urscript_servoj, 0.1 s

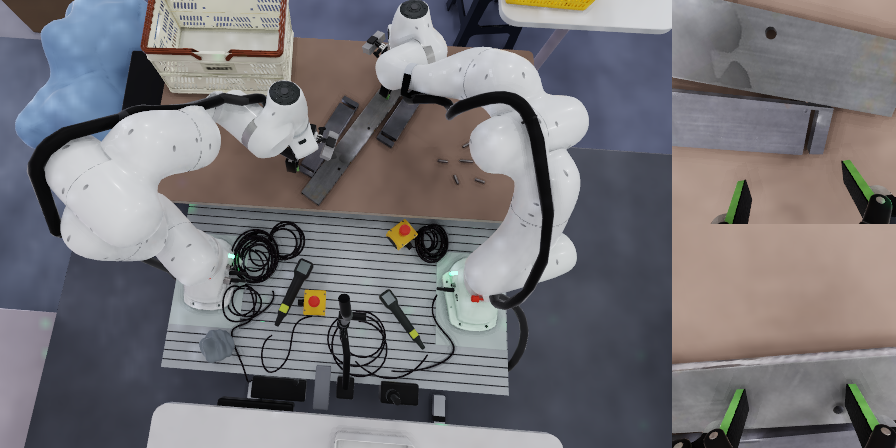R joints 20 27 7 -104 -5 132 -26, 590 -124 16, 4 2 -100, 85 -53 2, 88. L joints -43 -12 4 -154 1 142 62, 318 155 40, 0 0 -100, -99 15 0, 88. Camera -184 13 1182, 25 1 -97, 7 -100 1
servoj([0.3494, 0.4786, 0.1141, -1.8173, -0.0875, 2.3051, -0.4532]) # right
rq_move(0) # right
servoj([-0.7440, -0.2155, 0.0709, -2.6871, 0.0148, 2.4788, 1.0874]) # left
rq_move(0) # left

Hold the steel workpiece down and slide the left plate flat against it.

servoj([0.3513, 0.5254, 0.1142, -1.7506, -0.0944, 2.2332, -0.4694]) # right
servoj([-0.7494, -0.1920, 0.0766, -2.6862, 0.0087, 2.4969, 1.1175]) # left
